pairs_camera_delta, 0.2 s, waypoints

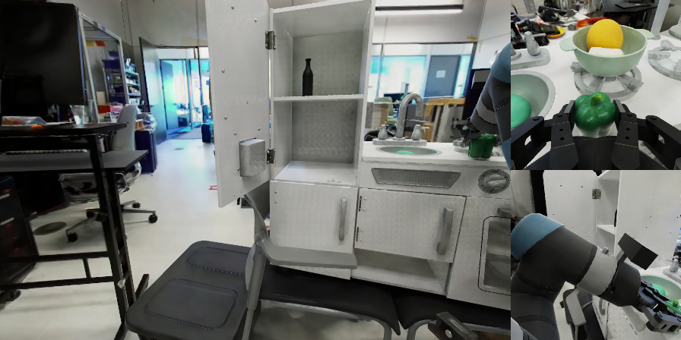R 529 -71 577, 50 30 81, 82 13 -56, 42. Camera 133, -2 -97 -25

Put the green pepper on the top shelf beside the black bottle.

position x=-16 y=-19 z=-4 rotation rx=+0.0 ry=-0.5 rz=-0.1 grip=-40
